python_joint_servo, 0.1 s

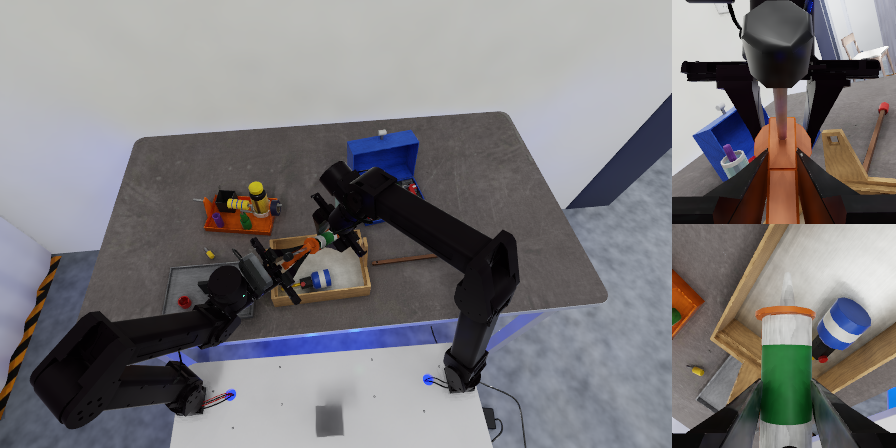R joints 38 101 92 -59 -14 92, 300 -17 170, 10 41 -91, -77 -55 -34, 32. L joints -40 77 18 61 16 20, 256 30 197, 56 -82 2, -77 -54 -34, 16. Camera -127 -16 881, 55 -4 -83, -8 -100 -1
right.servo_j([0.655, 1.769, 1.599, -1.027, -0.244, 1.601])
right.gripper.move(0.032)
left.servo_j([-0.690, 1.338, 0.307, 1.062, 0.274, 0.353])
left.gripper.move(0.016)

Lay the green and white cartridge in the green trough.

right.servo_j([0.657, 1.767, 1.600, -1.027, -0.240, 1.611])
right.gripper.move(0.000)
left.gripper.move(0.000)
